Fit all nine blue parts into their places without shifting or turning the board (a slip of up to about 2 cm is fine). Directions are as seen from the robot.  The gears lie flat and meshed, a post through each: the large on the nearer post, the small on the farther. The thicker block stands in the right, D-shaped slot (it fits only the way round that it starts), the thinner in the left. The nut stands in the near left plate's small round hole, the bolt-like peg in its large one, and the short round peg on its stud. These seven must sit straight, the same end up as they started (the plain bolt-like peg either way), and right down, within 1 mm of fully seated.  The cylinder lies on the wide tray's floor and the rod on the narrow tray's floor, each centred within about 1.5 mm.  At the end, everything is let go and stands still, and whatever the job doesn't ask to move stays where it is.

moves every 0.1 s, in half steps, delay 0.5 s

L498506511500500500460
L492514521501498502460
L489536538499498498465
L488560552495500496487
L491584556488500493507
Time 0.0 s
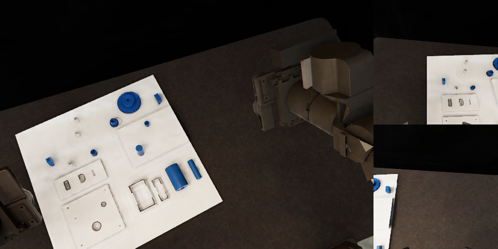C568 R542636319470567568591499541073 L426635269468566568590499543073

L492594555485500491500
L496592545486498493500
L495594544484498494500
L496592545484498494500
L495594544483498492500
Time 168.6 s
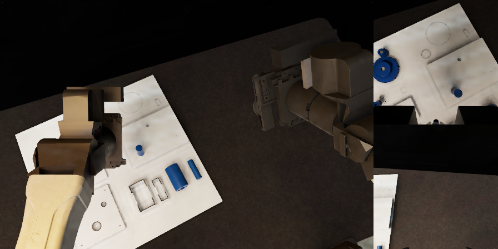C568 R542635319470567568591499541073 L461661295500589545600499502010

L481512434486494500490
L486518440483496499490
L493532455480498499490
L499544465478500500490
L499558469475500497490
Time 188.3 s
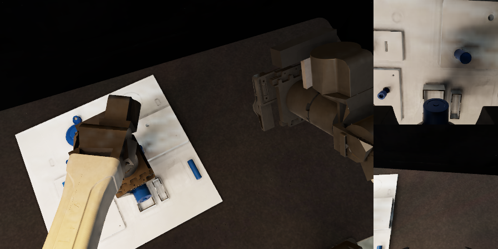C568 R542635319470567568591499541073 L476670282496599511587498549030

L505516482491504496490
L506510484493504497490
L505504485495504496490
L505504485495504496490
L505504485495504496490
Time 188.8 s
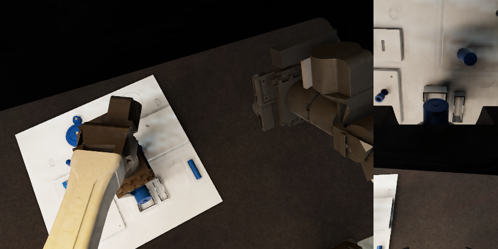C568 R542635319470567568591499541073 L476673282496600506587500549030

L505504485495504496490
L505504485495504496490
L504502488
L502500492
L501498497
hold
L500496500
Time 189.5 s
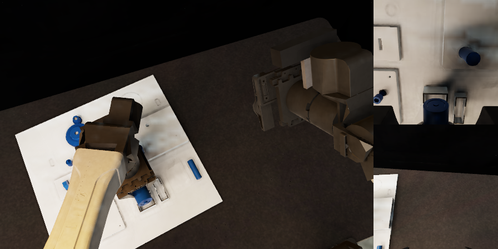C568 R542635319470567568591499541073 L476675281497600504588500548030

L498496501
L498496501
L500496500
hold
L501496502
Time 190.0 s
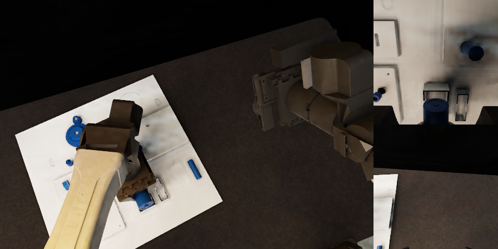C568 R542635319470567568591499541073 L476675280499600503588500547030

L501496502
L499496503
L501496502
L501496502
L501496502
L499496503
L501496502
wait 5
L499504503
L498508504497500499490
L498512504
L498516504496500500490
L499520506
L497522507
L494524513497498502490
L492524521499498503490
L490522525
L488522529502498503490
L485522540508496505490
L485524547513496506490
L491528534518498510490
L495532518519500511490
L498536501518500513490
L499526498519500511490
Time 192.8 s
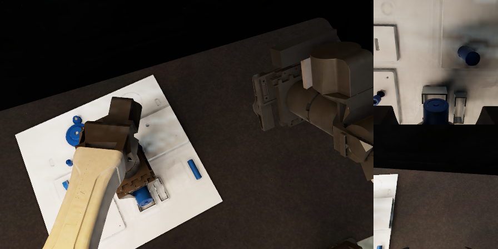C568 R542635319470567568591499541073 L476675282498600505588499547030

L501528497512500511490
L501528494506498510490
L502530489502498506490
L502530489
L503532486495500503490
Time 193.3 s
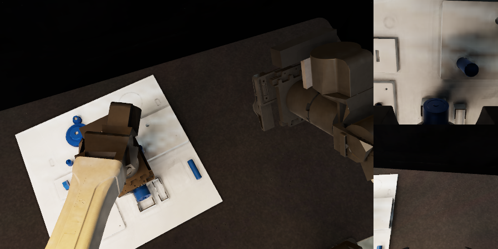C568 R542635319470567568591499541073 L475677284494598517588497547030

L504534483490500504490
L504534483490500504490
L504534483489500502490
L504534483489500502490
L504534483489500502490
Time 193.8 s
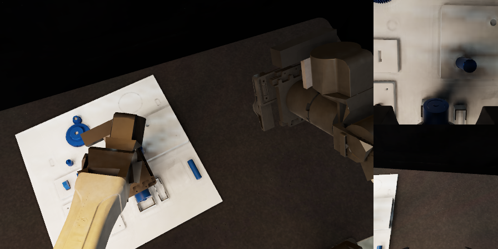C568 R542635319470567568591499541073 L475678284492597523588496547030

L504534483489500502490
L504534483489500502490
L504534483489500502490
L504534483491500501490
L502534485490500499490
L502532485488500500490
L504532483488500500490
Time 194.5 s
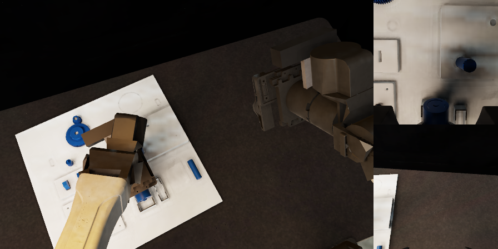C568 R542635319470567568591499541073 L475678284491597523588497547030

L504532483488500500490
L503528486490500499490
L501522487491500501490
L501516487493500500490
L501510490494500499490
